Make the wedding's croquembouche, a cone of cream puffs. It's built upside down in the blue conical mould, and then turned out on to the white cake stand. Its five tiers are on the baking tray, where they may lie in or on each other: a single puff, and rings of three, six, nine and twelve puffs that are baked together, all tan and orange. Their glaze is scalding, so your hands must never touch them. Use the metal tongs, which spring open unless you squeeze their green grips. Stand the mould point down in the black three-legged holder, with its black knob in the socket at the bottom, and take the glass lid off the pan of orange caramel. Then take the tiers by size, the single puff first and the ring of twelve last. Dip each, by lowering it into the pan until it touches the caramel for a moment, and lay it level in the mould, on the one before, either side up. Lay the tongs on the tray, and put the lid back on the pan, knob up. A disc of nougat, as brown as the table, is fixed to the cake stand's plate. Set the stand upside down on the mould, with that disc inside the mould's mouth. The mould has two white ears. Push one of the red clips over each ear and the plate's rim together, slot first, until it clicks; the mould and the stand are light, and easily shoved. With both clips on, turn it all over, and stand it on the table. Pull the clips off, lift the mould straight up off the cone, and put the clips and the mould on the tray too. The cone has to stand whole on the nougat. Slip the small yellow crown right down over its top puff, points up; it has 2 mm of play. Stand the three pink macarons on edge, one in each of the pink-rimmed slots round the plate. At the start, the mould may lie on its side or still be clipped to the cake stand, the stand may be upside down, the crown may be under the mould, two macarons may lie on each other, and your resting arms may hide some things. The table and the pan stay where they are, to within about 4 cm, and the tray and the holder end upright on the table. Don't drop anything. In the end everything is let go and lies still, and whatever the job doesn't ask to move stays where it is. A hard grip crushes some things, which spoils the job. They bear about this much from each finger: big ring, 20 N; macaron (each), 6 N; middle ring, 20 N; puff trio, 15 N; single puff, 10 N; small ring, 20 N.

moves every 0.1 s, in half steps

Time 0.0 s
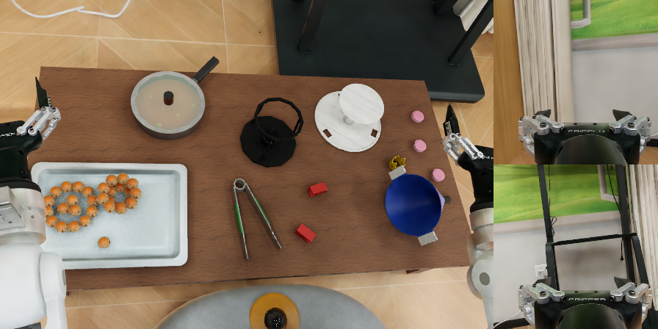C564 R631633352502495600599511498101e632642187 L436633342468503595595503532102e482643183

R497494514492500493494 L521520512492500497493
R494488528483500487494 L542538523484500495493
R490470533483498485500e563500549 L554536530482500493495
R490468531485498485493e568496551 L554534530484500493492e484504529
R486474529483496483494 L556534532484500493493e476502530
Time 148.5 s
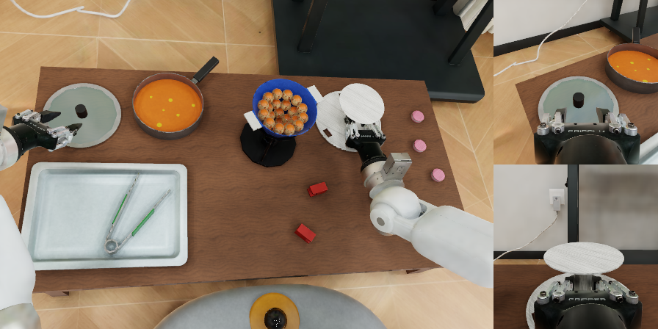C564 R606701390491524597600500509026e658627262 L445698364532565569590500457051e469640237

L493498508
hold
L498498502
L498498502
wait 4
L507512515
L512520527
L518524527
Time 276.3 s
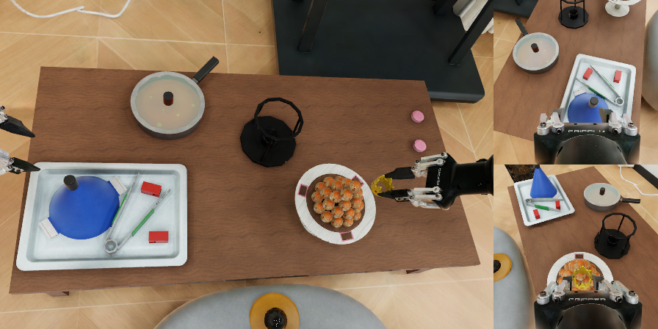C564 R591657319443580519531500595032e695570244 L447657324547587516532501405060e418555229

R469498506
R471498508500498498500
R471498506
R475498506
R481500507
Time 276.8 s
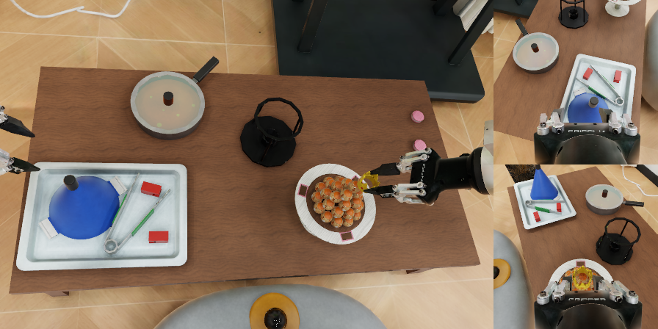C564 R585657321444581518530499595032e693572250 L447657324547587516532501405060e418555229

R488500505
R492504505
R494510506498500498500
R492512503e493494520
R494510502e495490514
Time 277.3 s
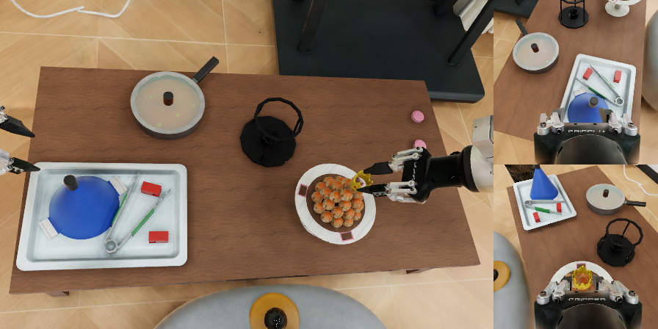C564 R583659321444581518530500595032e692572253 L447657324547587516532501405060e418555229

R500504502
hold
hold
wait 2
R500508500
R500514500
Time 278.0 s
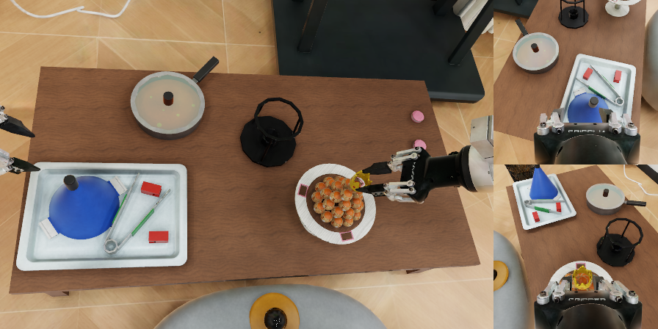C564 R583660322444581518530500595032e692572254 L447657324547587516532501405060e418555229

R500518500
R500518500
R500518500
R500518500
R500514498
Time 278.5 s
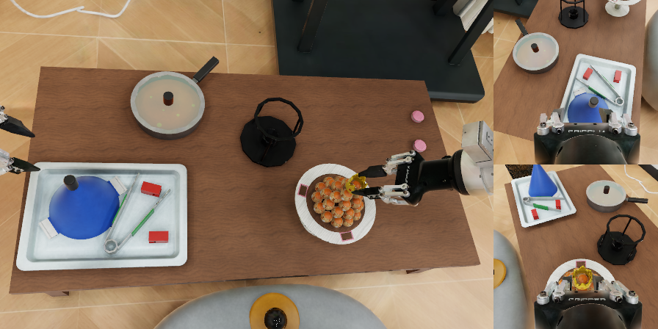C564 R582664322444581518530500595032e691573255 L447657324547587516532501405060e418555229

R502506498
Re500490504
R500502500500500500515e500490504
R502500502500500500515
R500500502500500500511
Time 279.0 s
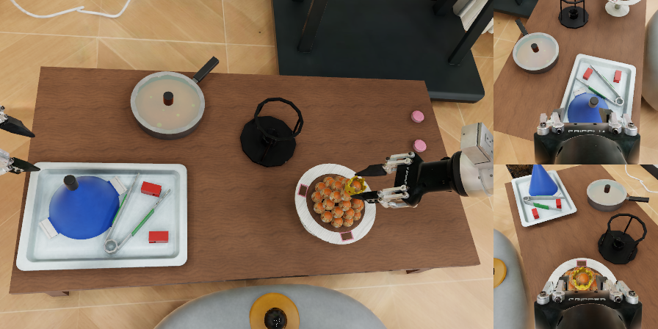C564 R583664321444581517530500595044e691572256 L447657324547587516532501405060e418555229

hold
hold
hold
hold
hold
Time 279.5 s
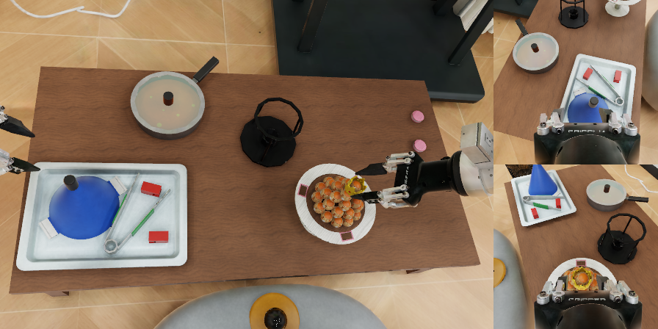C564 R583664322444581517530500595046e691571255 L447657324547587516532501405060e418555229

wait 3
R517468493
R533436488
R528444496
R514468501
R530502506500502498505
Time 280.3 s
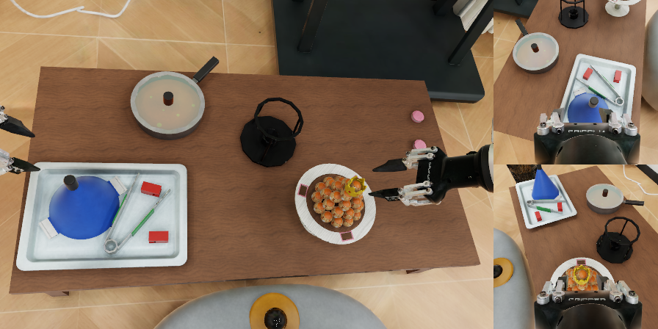C564 R588656320444581517530500595047e694568249 L447657324547587516532501405060e418555229

R553522518500502496505
R567534523498504496500
R567536523498506496500
R567538523498506496500
R567538521498504496500
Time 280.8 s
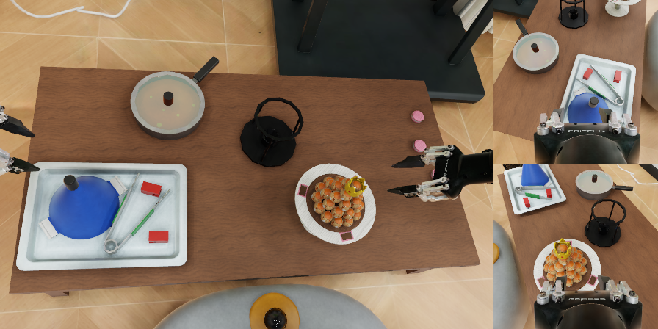C564 R602663326447583518532500595050e695568247 L447657324547587516532501405060e418555229

R549526514
R547526513498504496500
R555532518
R567538523496504496500
R549528516496504496500
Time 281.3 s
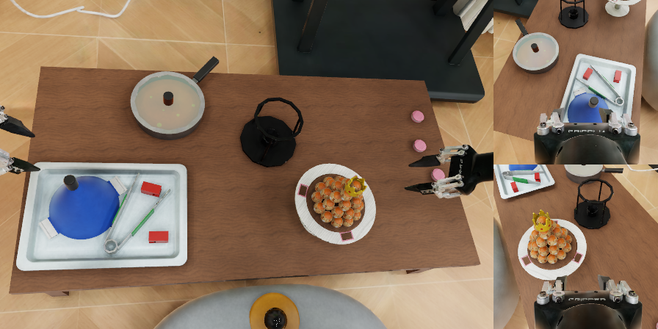C564 R615670331450584518534500594050e695569246 L447657324547587516532501405060e418555229

R543526515
R551532516498502498500
R567538521496504494500
R545526513
R543526515498504498500
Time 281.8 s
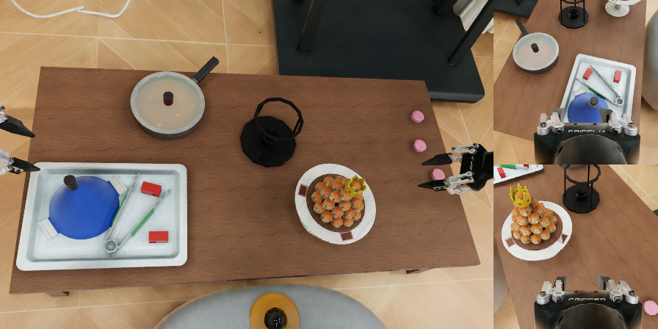C564 R627676335452586518536500593050e694569248 L447657324547587516532501405060e418555229

R553532516498502498500
R567538519498504496500
R545526513
R545528513498502496500
R553532518498502496500
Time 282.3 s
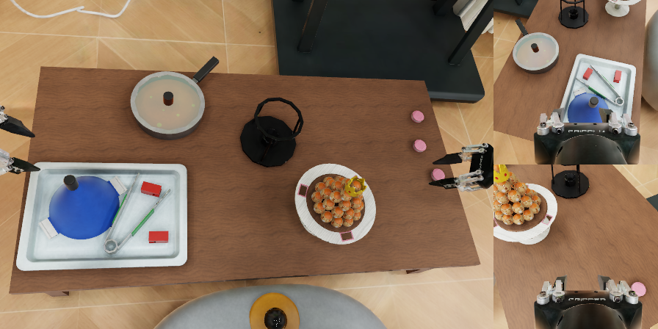C564 R639683340454587519538500593050e693571251 L447657324547587516532501405060e418555229

R565538521496504494500
R545528511
R543526513e495520510
R555532516498502498500e493524514
R563536521498506496500
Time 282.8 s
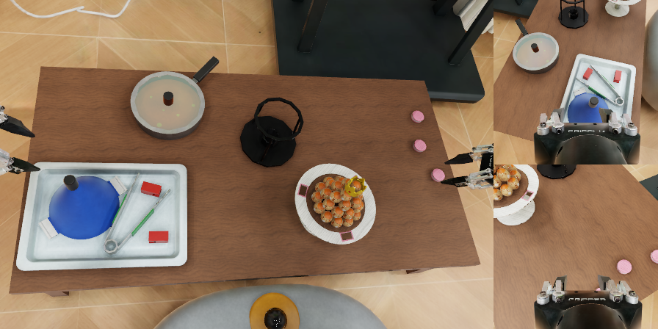C564 R652691344457588518540500592050e691575255 L447657324547587516532501405060e418555229

R545526515
R535520513
R533520510498502498500
R533520508
R524516506
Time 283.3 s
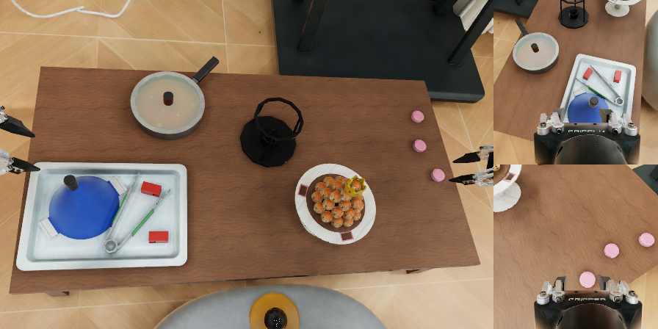C564 R661696348459589519541500591050e689578259 L447657324547587516532501405060e418555229

R520514503
R518512503498502498500
R516510503
R512508501
R512508501
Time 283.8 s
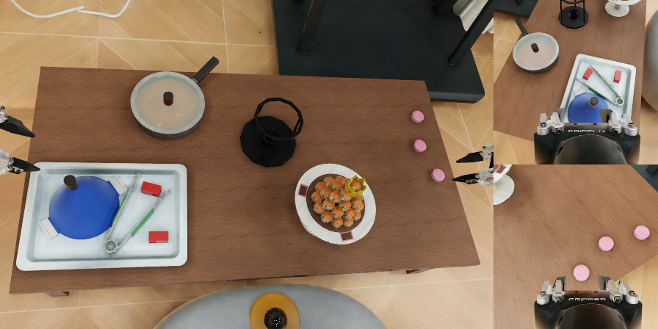C564 R664698349460590519542500591050e688579261 L447657324547587516532501405060e418555229

R514510501
R510508501
R504504498
hold
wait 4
R490516499
